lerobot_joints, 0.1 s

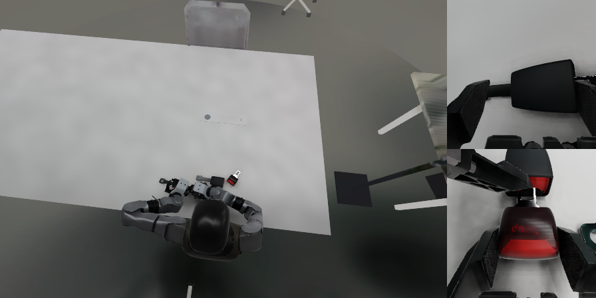R joints -40 -13 59 -4 25 40 12, 200 133 15, 15 80 -59, 98 -18 1, 50. L joints -32 90 -72 -45 -79 15 63, 217 219 43, 67 20 -71, -19 -88 -43, 80. Camera 25 -26 1066, 38 3 -93, 10 -99 1
{"right_j1.pos": -39.9, "right_j2.pos": -12.8, "right_j3.pos": 59.1, "right_j4.pos": -3.8, "right_j5.pos": 24.6, "right_j6.pos": 40.3, "right_j7.pos": 12.1, "right_grip.pos": 61, "left_j1.pos": -32.2, "left_j2.pos": 89.8, "left_j3.pos": -71.8, "left_j4.pos": -45.3, "left_j5.pos": -79.3, "left_j6.pos": 15.2, "left_j7.pos": 62.6, "left_grip.pos": 98}

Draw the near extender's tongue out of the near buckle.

{"right_j1.pos": -38.9, "right_j2.pos": -16.4, "right_j3.pos": 58.4, "right_j4.pos": -7.0, "right_j5.pos": 25.4, "right_j6.pos": 40.3, "right_j7.pos": 13.3, "right_grip.pos": 10, "left_j1.pos": -32.7, "left_j2.pos": 91.3, "left_j3.pos": -71.3, "left_j4.pos": -45.8, "left_j5.pos": -79.4, "left_j6.pos": 15.2, "left_j7.pos": 61.7, "left_grip.pos": 97}
